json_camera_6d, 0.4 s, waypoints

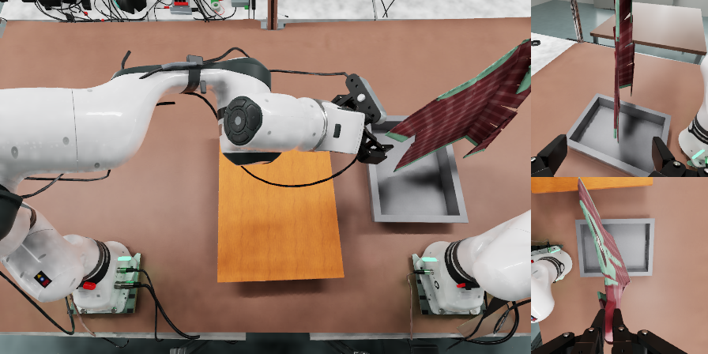R 467 -241 496, 15 34 93, 0 -94 34, 11. L 237 -99 661, 78 -6 62, 34 88 -34, 90. Camera 1038, -1 -35 -94
{"right": {"position": [0.467, -0.241, 0.496], "rotation": [-0.989, 0.054, 0.139, -0.003, -0.940, 0.341], "gripper": 0.011}, "left": {"position": [0.237, -0.099, 0.661], "rotation": [0.526, -0.474, -0.706, 0.337, 0.879, -0.339], "gripper": 0.090}}

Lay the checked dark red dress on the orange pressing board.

{"right": {"position": [0.467, -0.241, 0.496], "rotation": [-0.989, 0.055, 0.139, -0.004, -0.940, 0.342], "gripper": 0.000}, "left": {"position": [0.284, -0.097, 0.688], "rotation": [0.516, -0.462, -0.721, 0.328, 0.885, -0.331], "gripper": 0.090}}
